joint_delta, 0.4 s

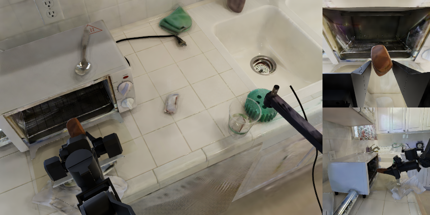R joints 12 104 31 57 6 1, 436 77 95, 96 10 -27, 10 -99 1, 37. Camera -8 -22 808, 54 -16 -82, -32 -95 -2

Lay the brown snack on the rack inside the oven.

R494596633476495495495
